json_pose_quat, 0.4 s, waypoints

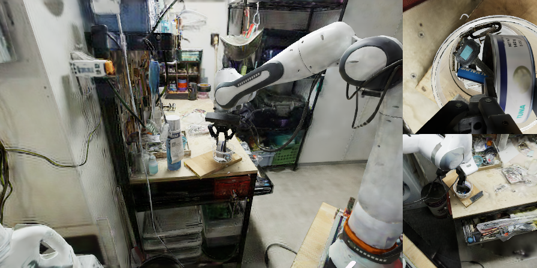R 593 -24 105, 0 0 -100, 89 46 0, 34. Camera 87 641 560, 62 -65 -44, -72 -70 1
{"arm": {"position": [0.593, -0.024, 0.105], "rotation": [0.001, -0.518, -0.856, 0.000], "gripper": 0.034}}

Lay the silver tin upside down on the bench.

{"arm": {"position": [0.592, -0.023, 0.106], "rotation": [0.000, -0.516, -0.857, 0.002], "gripper": 0.000}}
